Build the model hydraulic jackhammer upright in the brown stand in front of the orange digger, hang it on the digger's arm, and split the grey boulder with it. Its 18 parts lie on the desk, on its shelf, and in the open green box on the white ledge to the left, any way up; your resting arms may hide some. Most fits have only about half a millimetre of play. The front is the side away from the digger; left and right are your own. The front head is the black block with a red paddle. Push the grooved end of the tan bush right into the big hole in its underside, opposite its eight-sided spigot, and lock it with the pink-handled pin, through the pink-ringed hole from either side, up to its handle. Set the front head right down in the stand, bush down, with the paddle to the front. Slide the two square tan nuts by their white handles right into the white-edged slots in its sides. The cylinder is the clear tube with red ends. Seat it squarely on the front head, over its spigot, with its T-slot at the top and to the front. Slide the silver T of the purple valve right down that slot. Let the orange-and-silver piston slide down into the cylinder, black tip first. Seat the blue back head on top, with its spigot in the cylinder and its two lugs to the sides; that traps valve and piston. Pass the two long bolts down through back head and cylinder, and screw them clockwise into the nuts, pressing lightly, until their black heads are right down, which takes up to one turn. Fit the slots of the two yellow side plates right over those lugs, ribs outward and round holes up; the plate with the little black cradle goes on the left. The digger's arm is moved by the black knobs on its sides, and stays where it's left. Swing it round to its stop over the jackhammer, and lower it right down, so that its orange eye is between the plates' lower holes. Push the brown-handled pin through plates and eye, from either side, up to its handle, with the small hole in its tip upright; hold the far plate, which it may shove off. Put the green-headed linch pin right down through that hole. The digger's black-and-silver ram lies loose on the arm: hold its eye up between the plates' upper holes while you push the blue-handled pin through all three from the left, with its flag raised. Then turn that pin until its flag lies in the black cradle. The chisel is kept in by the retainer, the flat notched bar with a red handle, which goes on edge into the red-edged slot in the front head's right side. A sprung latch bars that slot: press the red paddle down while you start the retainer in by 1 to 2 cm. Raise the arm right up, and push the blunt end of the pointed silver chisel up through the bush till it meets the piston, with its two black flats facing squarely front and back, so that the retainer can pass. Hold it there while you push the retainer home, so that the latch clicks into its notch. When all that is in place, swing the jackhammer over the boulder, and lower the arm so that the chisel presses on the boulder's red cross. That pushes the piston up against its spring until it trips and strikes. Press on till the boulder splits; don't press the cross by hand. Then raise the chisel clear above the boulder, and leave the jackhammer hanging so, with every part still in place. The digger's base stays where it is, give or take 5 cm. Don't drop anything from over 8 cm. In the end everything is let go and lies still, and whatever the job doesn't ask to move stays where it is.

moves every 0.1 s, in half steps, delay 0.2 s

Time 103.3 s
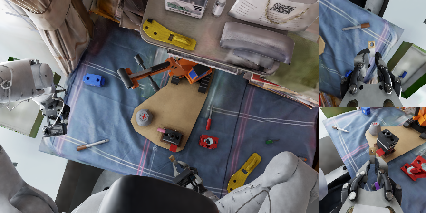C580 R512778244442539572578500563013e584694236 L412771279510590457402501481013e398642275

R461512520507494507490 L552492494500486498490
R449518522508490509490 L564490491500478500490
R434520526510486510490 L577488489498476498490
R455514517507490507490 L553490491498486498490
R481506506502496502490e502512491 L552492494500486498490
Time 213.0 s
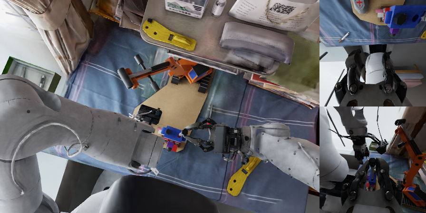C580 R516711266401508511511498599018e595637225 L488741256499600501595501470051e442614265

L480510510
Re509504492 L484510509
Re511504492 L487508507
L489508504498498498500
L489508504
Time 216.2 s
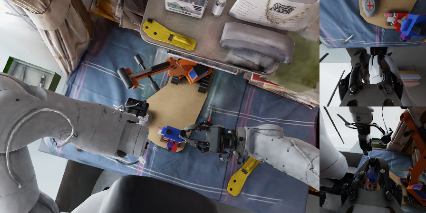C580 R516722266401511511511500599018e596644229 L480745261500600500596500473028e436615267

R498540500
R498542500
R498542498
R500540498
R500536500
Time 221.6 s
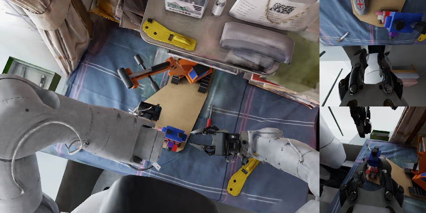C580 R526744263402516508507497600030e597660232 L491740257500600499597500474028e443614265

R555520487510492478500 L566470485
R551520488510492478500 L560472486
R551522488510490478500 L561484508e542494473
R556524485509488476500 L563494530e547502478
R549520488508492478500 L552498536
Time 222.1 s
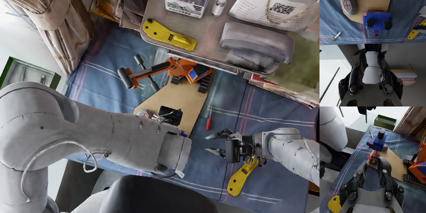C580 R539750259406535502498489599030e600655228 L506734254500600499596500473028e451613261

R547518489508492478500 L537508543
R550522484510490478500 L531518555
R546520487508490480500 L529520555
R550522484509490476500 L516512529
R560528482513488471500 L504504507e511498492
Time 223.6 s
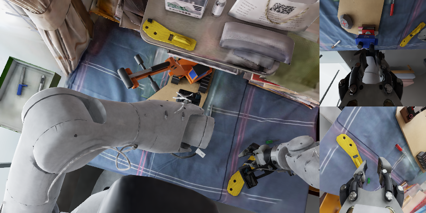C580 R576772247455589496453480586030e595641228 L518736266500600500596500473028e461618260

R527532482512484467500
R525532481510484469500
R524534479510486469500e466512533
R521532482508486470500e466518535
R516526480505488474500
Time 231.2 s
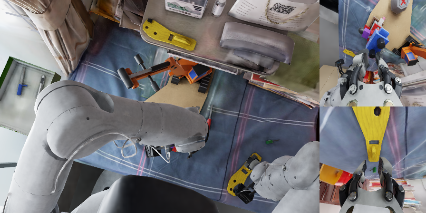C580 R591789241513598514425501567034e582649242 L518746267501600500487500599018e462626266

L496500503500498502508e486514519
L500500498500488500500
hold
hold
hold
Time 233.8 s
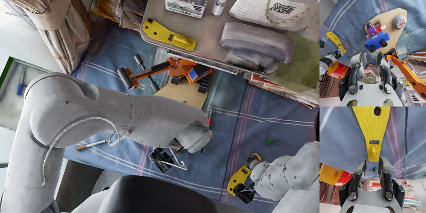C580 R591789241513598514425501567034e582649242 L517740267499600501425499566029e456627270

L500500490496398499500e525466473
L497498507502386502500e547434441
L493496516505368505500e552430432
L490496520506354507500e550438433
L488496523506344509500e541452443
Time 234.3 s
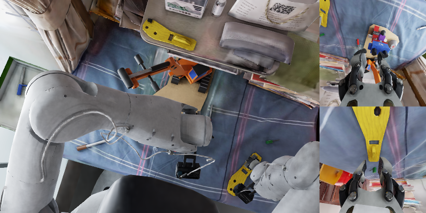C580 R591789241513598514425501567034e582649242 L518741263502600497400502497029e455629271

L484496522506336509500e530466457
L482496520504334509500e517480474
L480498514502336510500e506492491
L479498508500344508500
L484498501497362507500
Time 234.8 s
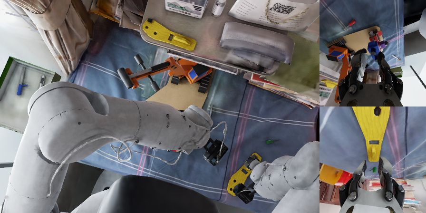C580 R591789241513598514425501567034e582649242 L520740265503600499447501415029e461622264

L492498500498386502500
L500500498498396500500
L502500498500398500500e471532538
L504500497500398498500e468538541
L507484505493426493500
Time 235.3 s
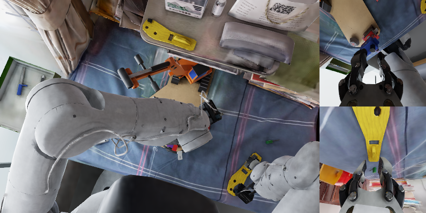C580 R591789241513598514425501567034e582649242 L518740267499600501557501418029e458624267

L505468524492456491500
L509458537493462487500
L509458535493462487500e470470492
L507458535493462487500e478464484
L505456546498464488500
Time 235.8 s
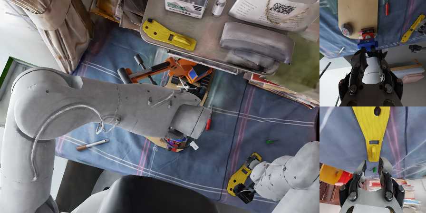C580 R591789241513598514425501567034e582649242 L519734271506600495592492461029e449627273

L505458546496462489500
L504458542494462489500e477474488
L505458544494462489500e484468481
L501458555498462490500
L500460559498462488500
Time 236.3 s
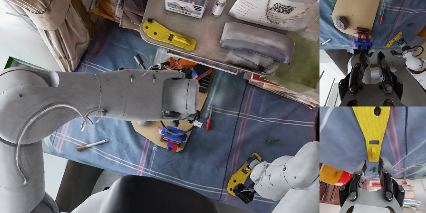C580 R591789241513598514425501567034e582649242 L520725280518598492598481495029e442621271

L500460561496462489500
L497464568494464489500e489484488
L496466572496464489500e495482487
L495478554501476496500
L496480552499480496500
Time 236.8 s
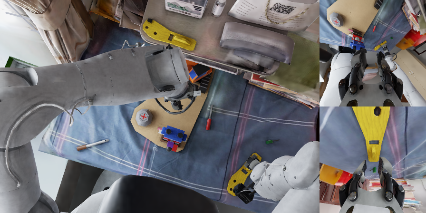C580 R591789241513598514425501567034e582649242 L520716294530595494592473528029e438618269

L496478562496474493500
L494482562496474493500
L492484563496474493500e505498497
L493482567496472493500e509498496
L491480567499476494500
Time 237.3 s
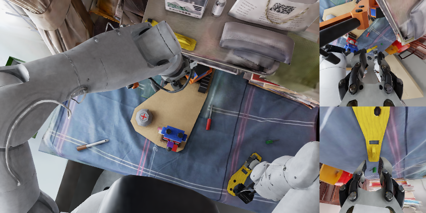C580 R591789241513598514425501567034e582649242 L520711308536593499582469548029e436618269

L491480567499476494500
L491482569496472493500
L493484565497474495500
L495498564494474493500
L496512570493470493500e522528516
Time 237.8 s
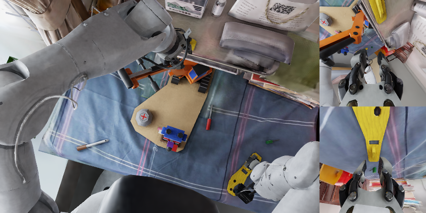C580 R591789241513598514425501567034e582649242 L518706324541591504567466566029e438619271

L493516555493476495500e519524513
L498532543493480497500
L502552540489480498500
L501562536489480498500
L501540524494488499500
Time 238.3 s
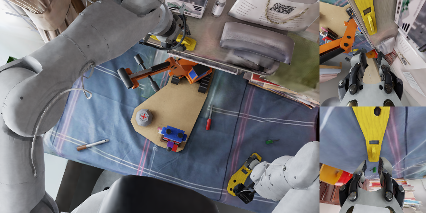C580 R591789241513598514425501567034e582649242 L518709337545589507549468581029e442626274

L501532516496492499505e494540520
L503532516494490499505e490544520
L504534511491490498500
L506526511495494497500
L504520509498494498500
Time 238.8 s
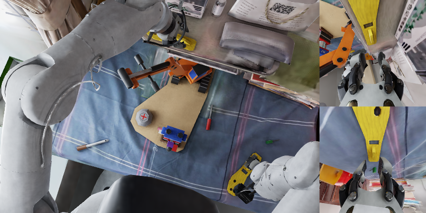C580 R591789241513598514425501567034e582649242 L518720343544589506540474588032e443637279

L503516505496496499500
L503514505498496498500e490530510
L504514507498496498500e486532513
L507512505495496497500
L503512505498496498500
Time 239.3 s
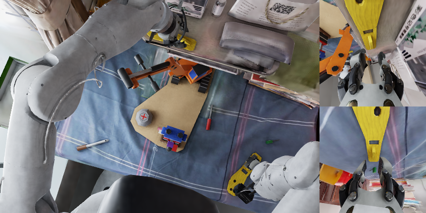C580 R591789241513598514425501567034e582649242 L518725345545589506537476590033e444643281

L501508504
Le493514504
Le493512504
hold
hold
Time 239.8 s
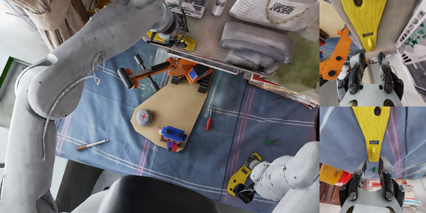C580 R591789241513598514425501567034e582649242 L519727345545589506535477591033e443647282

hold
hold
R498510502500500500492 L500508502500500498493
R496516503500500500492 L498516502502500498493
R496518503500500500495 L498518502502500500495
R498516502 L500516500
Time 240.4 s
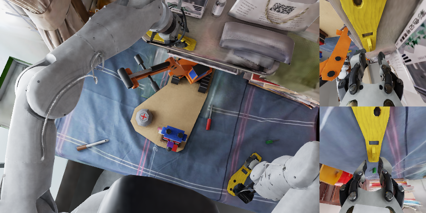C580 R591790241513598514425500567030e582650242 L519728346546589506534476591029e442648283

R500512502 L502510500e493514504
R500512502 L500512500e489516504
R500514502 L504510497
R500514500 L502514498
R500510500 L500508500
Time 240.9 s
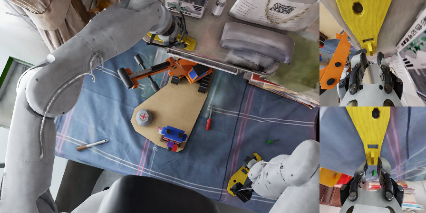C580 R591794241513598513425501567027e582653243 L519731346546589506535476591027e441651283

hold
hold
hold
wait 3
R500500500500500500473 L500500500500500500473
R500500500500500500473 L500500500500500500473
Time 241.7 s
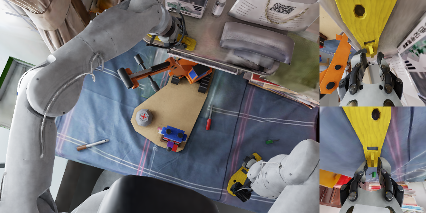C580 R591795241513598513425501567027e582655243 L519732346546589506534476591027e441652284

R500500500500500500485 L500500500500500500485
R500500500500500500494 L500500500500500500492
R500500500500500500494 L500500500500500500492
R500500500500500500493 L500500500500500500492
hold
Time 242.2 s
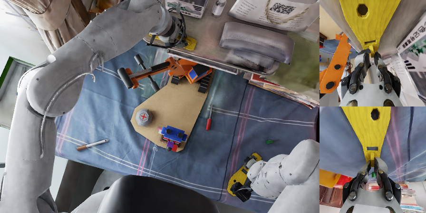C580 R591795241513598514425500567008e582654242 L519732346546588506534476591009e441651283

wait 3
R496470499499502504494 L501470496502504500492
R492440500497504507493 L502440491504506501492
R476444503495510517494 L511434473513518504492
R460464504493516528494 L519448453517528505492
R452476504493520534494 L522462438517534505492
R451478508495520534493 L523464440519534504492
R451480510494518532493 L523464442520534506492
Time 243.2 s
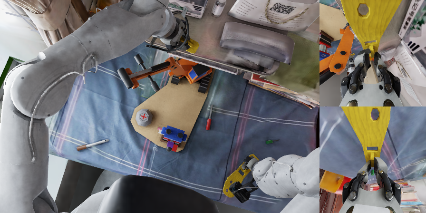C580 R584786240498600507432493573008e585645238 L521722339544590508548469582009e438643282

R451480508492518532493 L523464440520534506492
R451480508492518532493 L523464442519534504492
R453482508494520532494 L521466441519534504492
R450482506492520532494 L521466443520534506492e507448472
R450482506492518532494 L521464441520534506492e512444469
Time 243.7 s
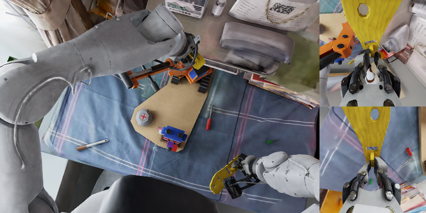C580 R571781241469595503450481584008e592643232 L526715325541590511572460557009e436632278

R450482506493518534494 L518468445522534508492
R451482502493520534493 L515472444520532506492
R451482502492520532493e518522488 L513476442519534504492
R449482502490518533493e517526493 L511476443519534504492
R450482504490518533494 L501484445519534502492e494460471
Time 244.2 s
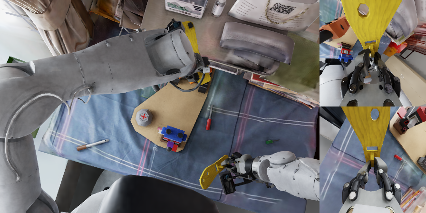C580 R558776242443582504472476593008e599647226 L530708311540590515587457526009e436622272

R449484502492518532493 L495490444521534502492e488462472
R449482502493518534493 L480504449521534504492
R449482500491518535493 L476508450520534500492
R449484502490520533493 L465518450518532498492
R449482500490520533494 L458526451518532498492
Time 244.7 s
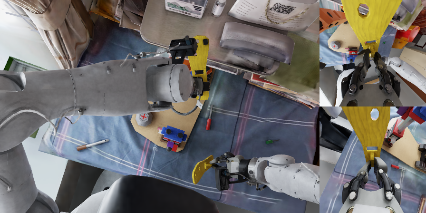C580 R545771243423563510495478597008e604655223 L529706298544588519590458490009e433615267

R451482500492518532493 L450534455518532498492
R453484501492516532493 L449536457518530496492
R469490500494510522493 L462526471510518498492
R469490498494512522493 L462526471510518500492
R460486502493516526493 L457528468516526497492
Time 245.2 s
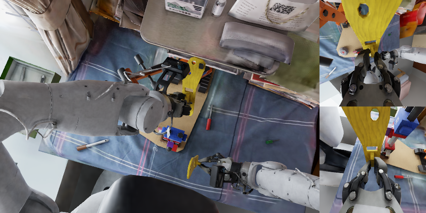C580 R533767243411541519515487598008e607665220 L519713287551584519582459460009e423613266

R467490498494510520493 L462526471510520498492e468508502
R467488500494510522493 L462528471510518498492e470510502
R462484504493516528493 L456532466514526497492
R469490498494512520493 L461530469508520498492
R487498495497504507493 L462530475510520498492
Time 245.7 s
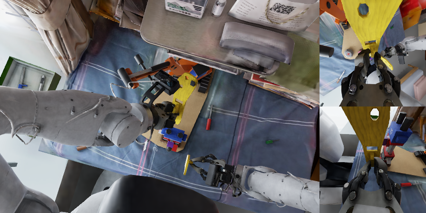C580 R525764244407523528528496596008e607673219 L511719280557580519570464439009e416614266

R496498499 L457534470515528495492
L467528476508516498492
L472532481507516496492
L472538481514526491492
L463554479513530491492
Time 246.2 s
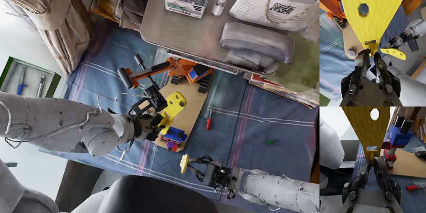C580 R522763244407519531531500595008e607677219 L502726273563576515555469422009e413617266

L466554484512530489492
L474554495512528487492
L477556498512528487492
L484558503514530487492
L487558507511530485492
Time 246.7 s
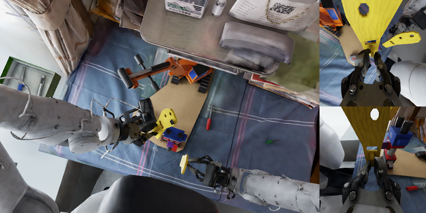C580 R522763244407519531531500595008e607677219 L497737269575566505527477407009e413625273

L492558512511528484492
L493558514511528484492
L494558511511530485492
L496556513511528485492
L498536511506516491492
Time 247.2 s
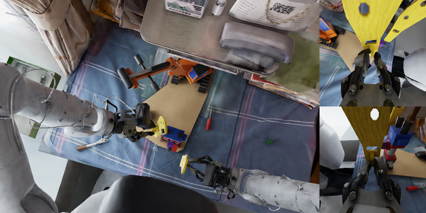C580 R522763244407519531531500595008e607677219 L495750270583554489496486401009e417640281

L498530509505514493492
L501526506506518491492
L501530506506516491492
L501524506505512493492
L507516503503510495492
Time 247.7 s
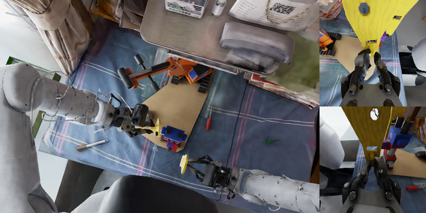C580 R522763244407519531531500595008e607677219 L494758272585548478478494403008e421651284

L510510500503508495492
L514508499503506495492
L514510499503506495492
L514508497503506495492
L508506498
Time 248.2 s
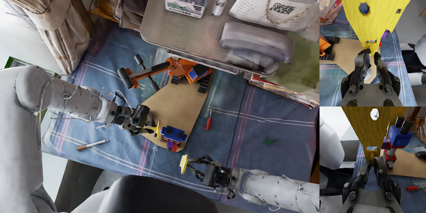C580 R522763244407519531531500595008e607677219 L495762273585545472470498405008e424657285

L504502499
hold
L504498501
L504498501
hold
hold
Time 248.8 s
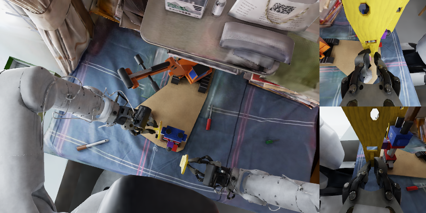C580 R522763244407519531531500595008e607677219 L497763272585544471468500405008e425659285

hold
L502498500498508498492
L502498498496518499492
L500500502496522499492
L501502504496520499492
L501502504498512500492
hold
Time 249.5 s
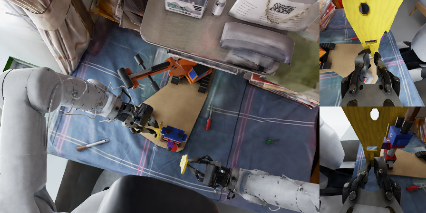C580 R522763244407519531531500595008e607677219 L497763272581541459457497410008e428660285

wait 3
L500502500500498500492
L502502498498496500492
L505502497
L509502496
L511500496
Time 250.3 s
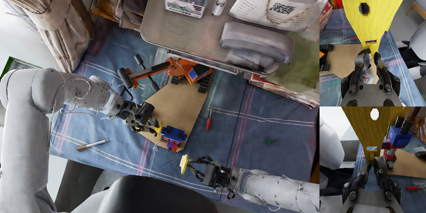C580 R522763244407519531531500595008e607677219 L498763272580541457455496411008e430661285

L511500494
L507500496
L504500497
hold
hold
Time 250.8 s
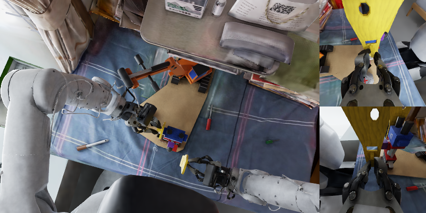C580 R522763244407519531531500595008e607677219 L499763271580541457455496411008e431661285

R524492518
R548486535
R564486546
R541496551
R517506554
R502506551
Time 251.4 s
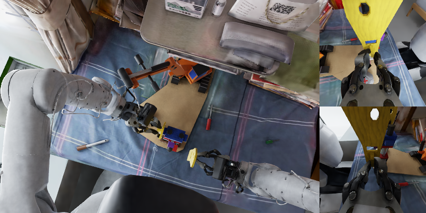C580 R529760250406518530531500595008e608674218 L499763271581541457455496411008e431661285

R502506538
R501504524
R493504516500498500494
R489504515
R489504515
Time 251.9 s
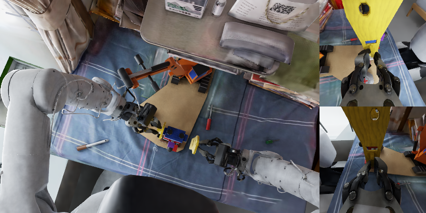C580 R530762259406519530531500595008e605675222 L500763271581541457455496411008e431661285

R490504512
R490506510
R490504510
R490504510
R494504509
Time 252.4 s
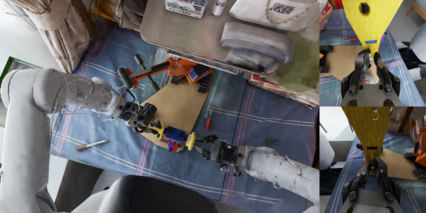C580 R527762262406518529530500595008e603676224 L500763271581541457455496411008e431661285

R499504504
R502502502
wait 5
R500506502
R498510500498504502494
R496508501
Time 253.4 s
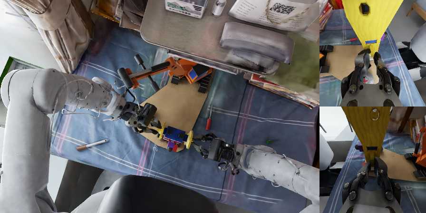C580 R526763263406518529530500595008e603677225 L500763271581541458455496411008e431661285

R496504499
hold
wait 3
R496498501503500505493
R492496500504500509494
R489500498
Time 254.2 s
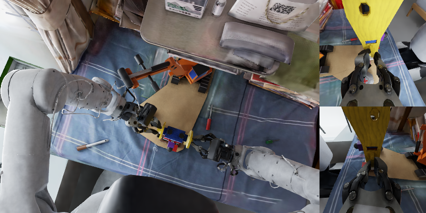C580 R526764263406517531532501595008e602678225 L500763271581541458455496411008e431661285

R490500500
R490500502
R488500502
R492500502
hold
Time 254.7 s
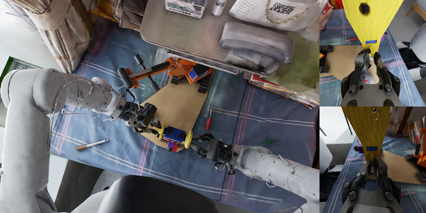C580 R523763264406513531532500595008e601680226 L500763271581541458455496411008e431661285

hold
hold
R496502501 L504500499
R492502502 L508500498
R488500502 L512500498
R486500503 L513498495
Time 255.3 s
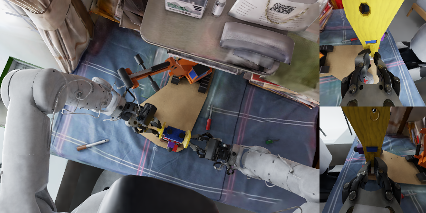C580 R523763264406513531532500595008e601681226 L500763271581541458455496411008e431661285

R488502502 L511496494
R488502502 L511496494
R490502502 L511494494
R490502502 L513494493
R492502502 L513494493
